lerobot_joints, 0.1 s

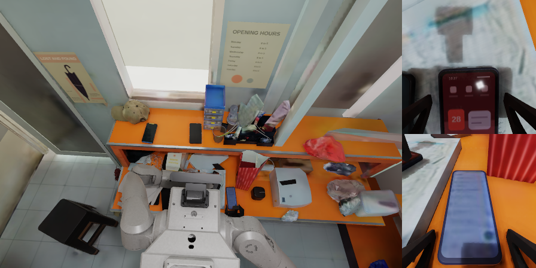R joints 38 -43 29 102 -29 18 -28, 265 -262 13, 89 7 -44, 8 -100 1, 88. L joints 53 22 -105 -96 110 16 -59, 399 -101 51, 31 -14 -94, -42 -91 0, 89. Camera -102 -21 1536, 54 1 -84, 5 -100 2
{"right_j1.pos": 37.6, "right_j2.pos": -43.0, "right_j3.pos": 28.7, "right_j4.pos": 102.3, "right_j5.pos": -29.2, "right_j6.pos": 18.2, "right_j7.pos": -27.8, "right_grip.pos": 98, "left_j1.pos": 52.6, "left_j2.pos": 21.5, "left_j3.pos": -105.2, "left_j4.pos": -95.6, "left_j5.pos": 109.8, "left_j6.pos": 16.4, "left_j7.pos": -59.2, "left_grip.pos": 99}

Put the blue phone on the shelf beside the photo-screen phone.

{"right_j1.pos": 37.6, "right_j2.pos": -43.0, "right_j3.pos": 28.7, "right_j4.pos": 102.3, "right_j5.pos": -29.2, "right_j6.pos": 18.2, "right_j7.pos": -27.8, "right_grip.pos": 100, "left_j1.pos": 52.3, "left_j2.pos": 21.6, "left_j3.pos": -105.4, "left_j4.pos": -95.4, "left_j5.pos": 109.4, "left_j6.pos": 16.0, "left_j7.pos": -58.6, "left_grip.pos": 100}
